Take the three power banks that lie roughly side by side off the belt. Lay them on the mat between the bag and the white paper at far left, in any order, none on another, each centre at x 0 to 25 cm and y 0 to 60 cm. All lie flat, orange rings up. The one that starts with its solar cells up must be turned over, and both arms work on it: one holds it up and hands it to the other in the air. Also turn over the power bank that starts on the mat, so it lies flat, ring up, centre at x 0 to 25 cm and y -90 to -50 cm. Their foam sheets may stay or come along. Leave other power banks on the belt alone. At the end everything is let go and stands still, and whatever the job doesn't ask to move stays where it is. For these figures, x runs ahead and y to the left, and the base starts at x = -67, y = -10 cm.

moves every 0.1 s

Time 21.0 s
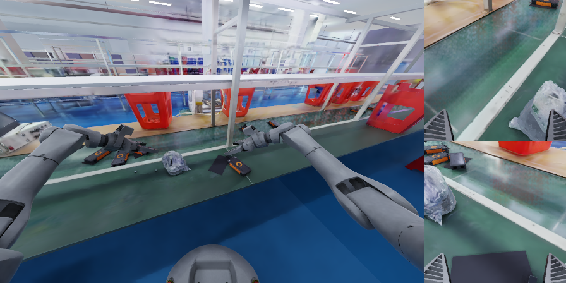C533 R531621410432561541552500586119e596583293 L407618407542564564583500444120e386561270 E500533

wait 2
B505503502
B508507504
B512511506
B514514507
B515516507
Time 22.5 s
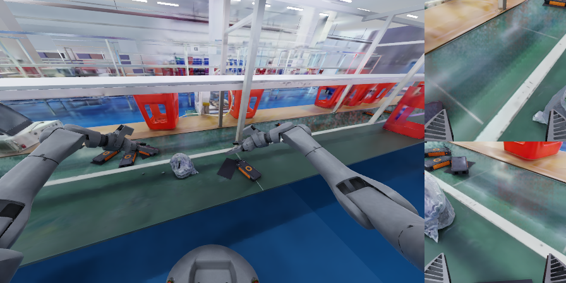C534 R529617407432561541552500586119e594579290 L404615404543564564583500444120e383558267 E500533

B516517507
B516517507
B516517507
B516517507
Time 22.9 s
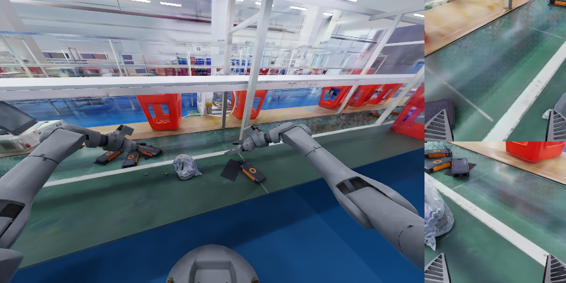C533 R526617405432561541551500586119e592579289 L401615402542564564584500445120e382558264 E500533

B515517507
B515517508
B515517507
B515517508
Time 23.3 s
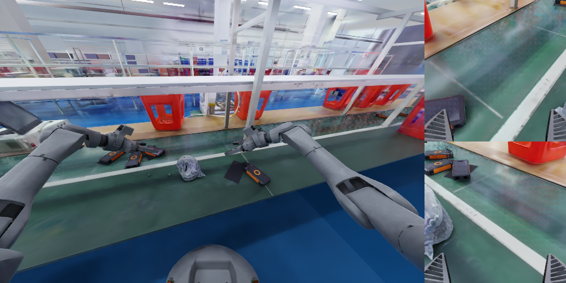C534 R530621410432561540551500586119e596583294 L405619406542564564584500445120e386562268 E500533

B516517508
B516517507
B516517507
B516517507
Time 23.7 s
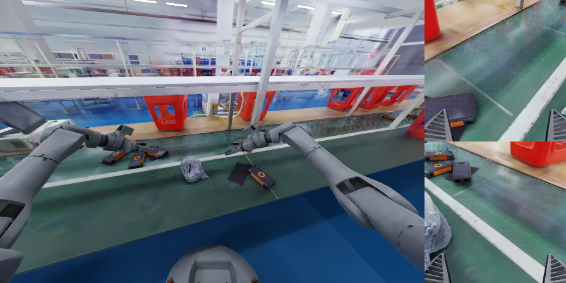C534 R532622410432561541552500585119e596585293 L407621408543564564583500444120e386563271 E500533

B515517507
B515517508
B515517508
B515517507
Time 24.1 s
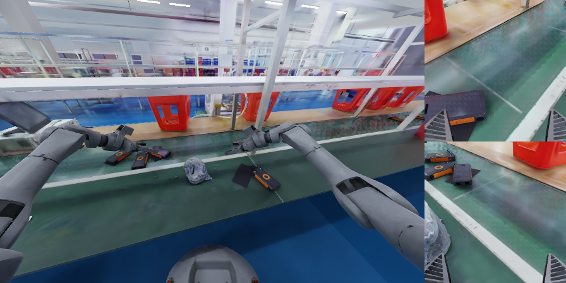C535 R528622405432561541551500586119e594584288 L403620401542564564583500445120e384563264 E500533

B516517507
B516517507
B516517507
B516517508
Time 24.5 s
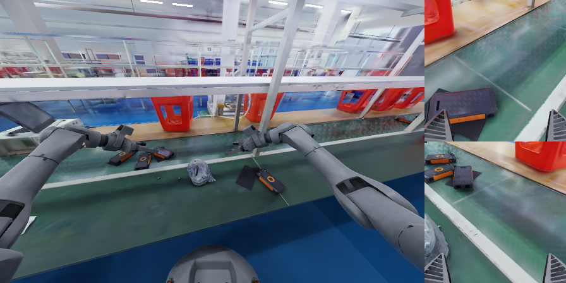C534 R532619407432561540551500586119e598582291 L407617403542564564584500445120e388560265 E500533

B516517507
B515517508
B515516507
B515516507
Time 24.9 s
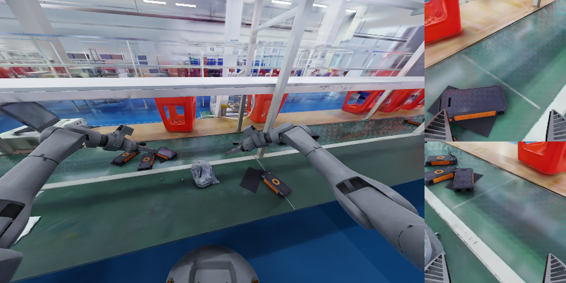C534 R530620407432561541551500586119e596582291 L405618404542564564584500445120e386560267 E500533

B516516507
B516517507
B516517507
B516517508
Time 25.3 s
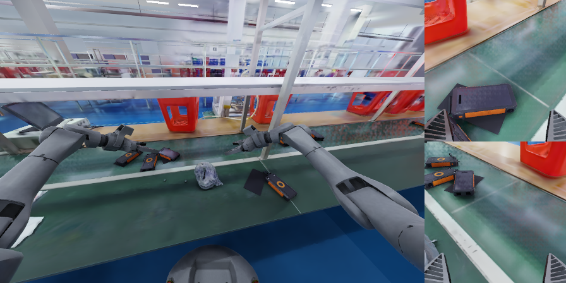C534 R529620407432561540551500586119e596582291 L405618403542564564584500445120e386561265 E500533

B516517508
B515517508
B515517507
B515517507
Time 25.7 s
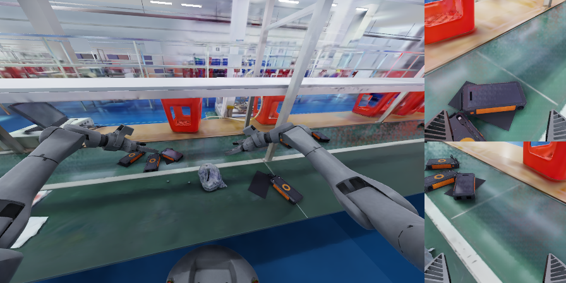C534 R530619406432561540551500586119e597581291 L405617402542564564584500445120e387560265 E500533

B516517507
B516517507
B516517507
B516517508
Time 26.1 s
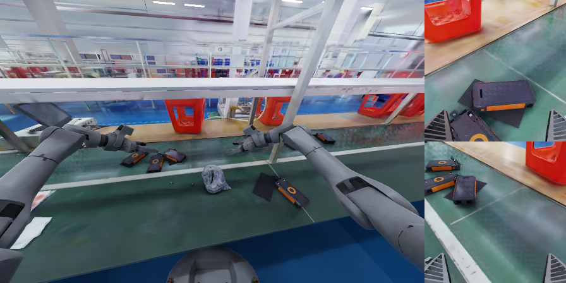C534 R524618407432561541551500586119e590580291 L399616404542564564583500445120e380558267 E500533

B516517508
B516517508
B516516507
B515516507
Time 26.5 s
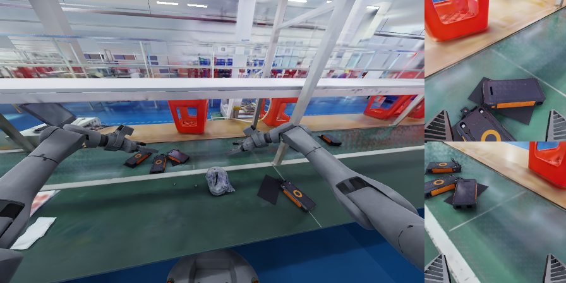C535 R531622402432561541551500586119e597584286 L406620399542564564583500445120e386563261 E500533

B515516507
B515517507
B515517507
B516517507
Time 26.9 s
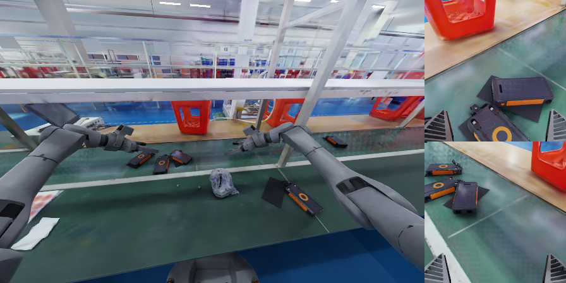C534 R529616402432561541551500586119e595578285 L405614399542564564583500445120e385557261 E500533

B516517507
B516517507
B516517508
B516517508
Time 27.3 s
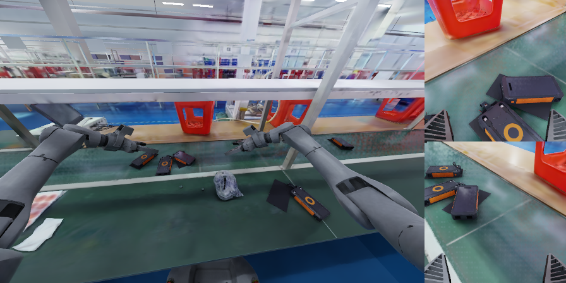C534 R529618408432561540551500586119e596580292 L405616405542564564584500445120e386559267 E500533

B516516508
B516516507
B516516507
B516517507
